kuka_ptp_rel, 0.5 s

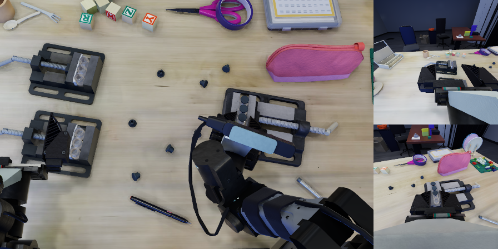R joints 40 84 13 34 55 30, 307 -184 74, 88 -33 -34, -34 -94 2, 32. L joints 0 0 1 -3 0 2, 261 244 182, 100 -1 -5, -1 -100 -5, 97. Camera 8 -2 859, 33 -7 -94, -1 -100 7

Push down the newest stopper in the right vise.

R: PTP_REL {A1 -6.49, A2 -13.50, A3 5.97, A4 -24.99, A5 -14.68, A6 -0.80}
R: GRIP(32.1)
